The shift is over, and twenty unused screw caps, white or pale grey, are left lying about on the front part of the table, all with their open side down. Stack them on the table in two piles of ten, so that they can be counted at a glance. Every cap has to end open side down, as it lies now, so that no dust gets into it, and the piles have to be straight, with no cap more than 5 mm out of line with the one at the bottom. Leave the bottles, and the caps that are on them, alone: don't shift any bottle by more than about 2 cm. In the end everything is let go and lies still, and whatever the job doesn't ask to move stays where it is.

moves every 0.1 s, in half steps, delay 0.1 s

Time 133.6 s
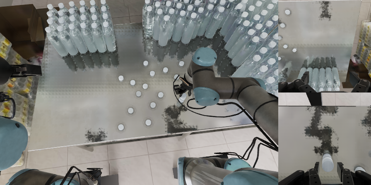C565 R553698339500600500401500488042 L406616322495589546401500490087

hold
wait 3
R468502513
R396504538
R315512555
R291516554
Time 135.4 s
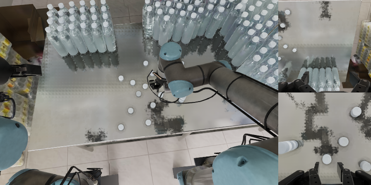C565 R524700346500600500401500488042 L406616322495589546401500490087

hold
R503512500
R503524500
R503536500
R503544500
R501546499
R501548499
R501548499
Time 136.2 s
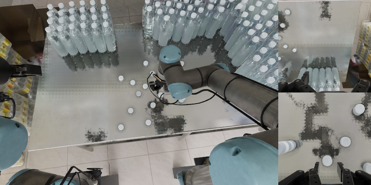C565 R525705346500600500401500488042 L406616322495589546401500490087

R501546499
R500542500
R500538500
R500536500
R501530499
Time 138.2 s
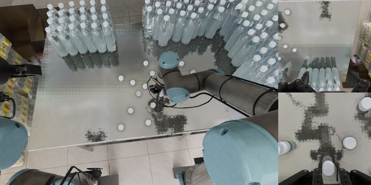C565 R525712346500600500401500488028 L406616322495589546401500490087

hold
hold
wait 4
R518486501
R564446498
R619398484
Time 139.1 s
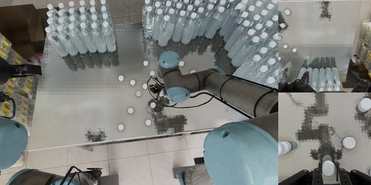C565 R526711346500600500401500488028 L406616322495589546401500490087

R664360464
R679350445
R655372441
R608412452
R565448465
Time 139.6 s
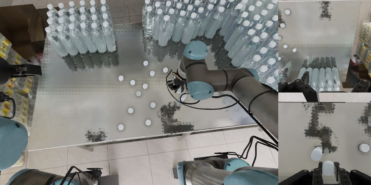C565 R547693342500600500401500488028 L406616322495589546401500490087

R534474480
R515488490
R508496494
R503500497
hold
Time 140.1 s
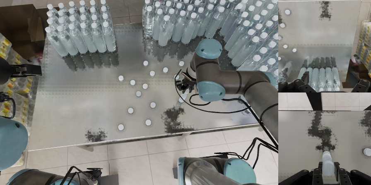C565 R553688339500600500401500488028 L406616322495589546401500490087

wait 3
R500512500
R499524501
R499536501
R499542501
R500546500
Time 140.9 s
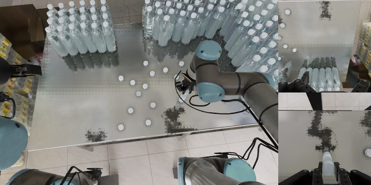C565 R553691338500600500401500488028 L406616322495589546401500490087

R500546500
R500542500
R500536500
R500532500
R499526501
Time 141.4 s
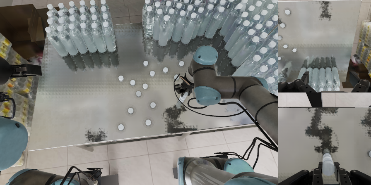C565 R553697338500600500401500488028 L406616322495589546401500490087

R499520501
R499514501500500500515
R500508500500500500515
R500492500500500500515
R500478500500500500515
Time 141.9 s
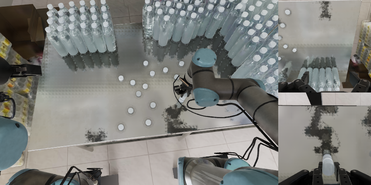C565 R553699338500600500401500488029 L406616322495589546401500490087

R500466500500500500512
R499456501
R499450501
R499456501
R499468501
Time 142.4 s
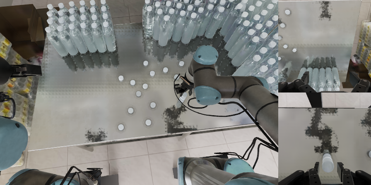C565 R553695338500600500401500488043 L406616322495589546401500490087

R499478501
R499488501
R499492501
R499494501
R501496501
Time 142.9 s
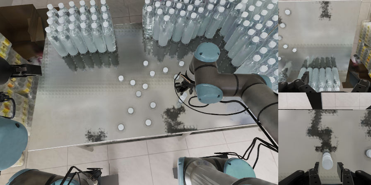C565 R553692338500600500401500488042 L406616322495589546401500490087

hold
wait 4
R500504517
R497520561
R490544619
R485578673
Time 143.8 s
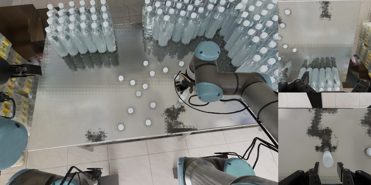C565 R553692341500600500401500488042 L406616322495589546401500490087

R479610705
R476628705
R480620670
R483590618
R488560569
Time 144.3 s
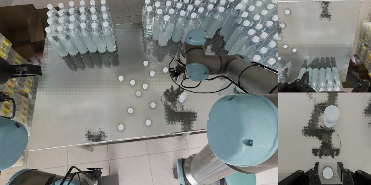C565 R551706368500600500401500488042 L406616322495589546401500490087

R493534535
R496518516
R496508507
R497504503
hold
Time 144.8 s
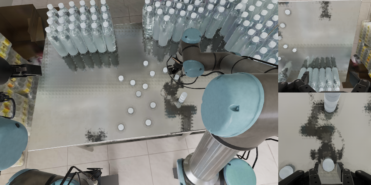C565 R550712375500600500401500488042 L406616322495589546401500490087

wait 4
R501508499
R501514499
R500520497
R500524497
R500524497
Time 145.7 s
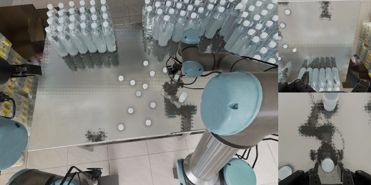C565 R549713375500600500401500488042 L406616322495589546401500490087

R501522499
R501518499500500500494
R500514500500500500494
R500510500500500500473
R500508500500500500473
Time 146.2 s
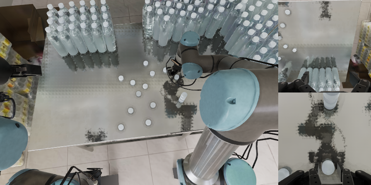C565 R549716375500600500401500488041 L406616322495589546401500490087

R501494499500500500476
R501480499500500500479
R500468497500500500488
R501466499500500500488
R500472500500500500488
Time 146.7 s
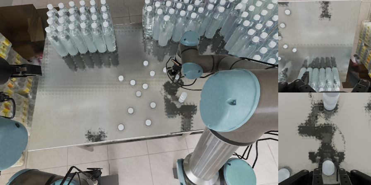C565 R549715375500600500401500488028 L406616322495589546401500490087

R500482500
R500490500
R501494501
hold
hold
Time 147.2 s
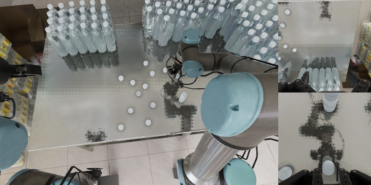C565 R549712375500600500401500488028 L406616322495589546401500490087

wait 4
R503486486
R506452448
R513410392
R516380334
R518370295
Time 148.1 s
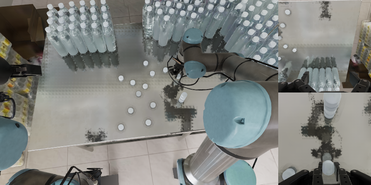C565 R550706369500600500401500488028 L406616322495589546401500490087

R517384285
R514414316
R510448370
R506472419
R502488458
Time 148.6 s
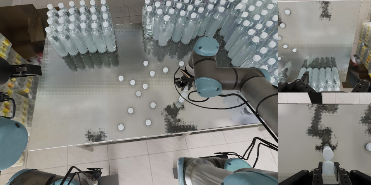C565 R553690342500600500401500488028 L406616322495589546401500490087

R500496477
R500500489
R500500494
hold
hold
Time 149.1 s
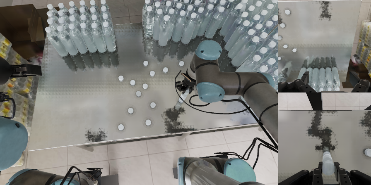C565 R553689338500600500401500488028 L406616322495589546401500490087

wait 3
R499514501
R499524501
R500532503
R499532501
R499530501
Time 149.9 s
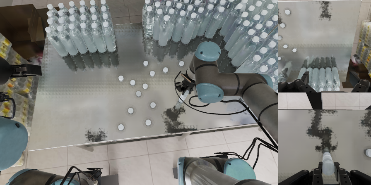C565 R553691338500600500401500488028 L406616322495589546401500490087

R499528501
R500524500
R500518500
R500514500500500500515
R500508500500500500515
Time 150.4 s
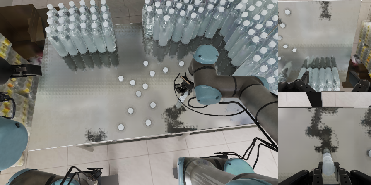C565 R553695339500600500401500488028 L406616322495589546401500490087

R500494500500500500515
R500478500500500500515
R500466500500500500512
R499456501
R499452501
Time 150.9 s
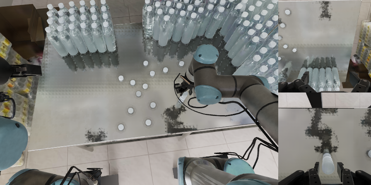C565 R553694338500600500401500488043 L406616322495589546401500490087

R499458501
R499468501
R499480501
R499488501
R500492500
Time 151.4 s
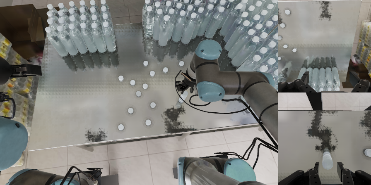C565 R553689338500600500401500488042 L406616322495589546401500490087

R500496500
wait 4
R503502514
R516512549
R535530599
R560554651
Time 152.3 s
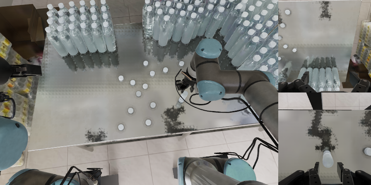C565 R553688340500600500401500488042 L406616322495589546401500490087

R583580693
R602606714
R584592669
R590604660
R584604637
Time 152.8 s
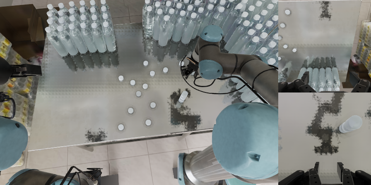C565 R564699367500600500401500488042 L406616322495589546401500490087

R574590611
R553568577
R533544546
R519526524
R509514511
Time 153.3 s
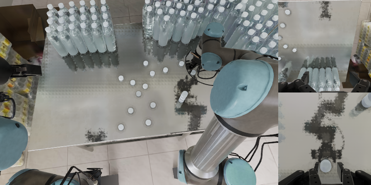C565 R574711382500600500401500488042 L406616322495589546401500490087

R506508506
R503504503
hold
hold
hold
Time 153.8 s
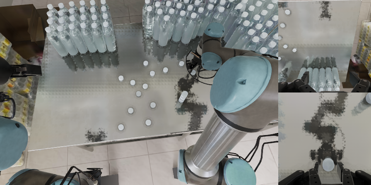C565 R575712383500600500401500488042 L406616322495589546401500490087

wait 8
R499508499
R499516499
R500522500
R500526500
R500526500
R500522500
R500518500500500500494
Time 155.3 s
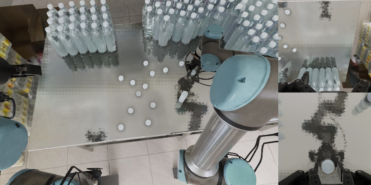C565 R575714383500600500401500488042 L406616322495589546401500490087

R500514500500500500494
R500510500500500500473
R500508500500500500473
R501494501500500500476
R501480501500500500479
